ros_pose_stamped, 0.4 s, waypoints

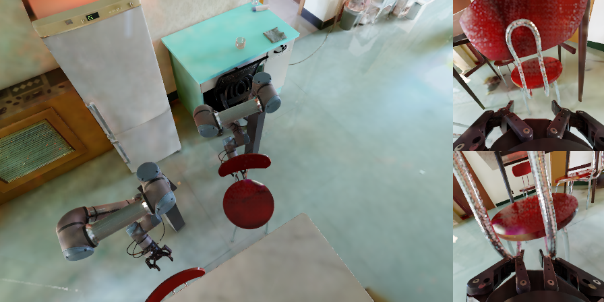R -197 -76 -382, -76 29 -59, 52 81 -27, 37. L -293 688 -249, -81 1 -59, 20 94 -27, 88. Camera -712 618 1455, 35 -37 -86, -72 -69 0
right_pose: {position: {x: -0.1973, y: -0.0763, z: -0.3825}, orientation: {x: -0.308, y: -0.836, z: -0.005, w: 0.454}}
right_gripper: {position: 0.0370}
left_pose: {position: {x: -0.2934, y: 0.6885, z: -0.2486}, orientation: {x: -0.154, y: -0.877, z: 0.074, w: 0.448}}
left_gripper: {position: 0.0876}

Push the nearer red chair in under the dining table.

right_pose: {position: {x: -0.2615, y: -0.0518, z: -0.3816}, orientation: {x: -0.323, y: -0.828, z: -0.017, w: 0.458}}
right_gripper: {position: 0.0381}
left_pose: {position: {x: -0.2934, y: 0.6886, z: -0.2486}, orientation: {x: -0.155, y: -0.877, z: 0.074, w: 0.448}}
